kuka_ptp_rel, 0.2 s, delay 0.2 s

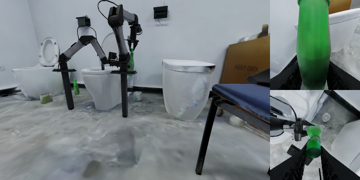R joints -14 69 71 -83 -13 -47, 208 -321 611, 21 18 -96, 55 -83 -4, 35. L joints -69 143 80 51 -5 15, 235 -280 452, 41 -89 -20, -90 -36 -27, 47. Camera -867 -641 527, 93 25 -28, 26 -97 0

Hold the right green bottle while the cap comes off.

R: PTP_REL {A1 -0.14, A2 0.09, A3 1.17, A4 -0.97, A5 -0.03, A6 0.04}
R: GRIP(0.0)
L: PTP_REL {A1 0.02, A2 -0.13, A3 -0.05, A4 -0.48, A5 0.02, A6 -0.03}
L: GRIP(2.6)
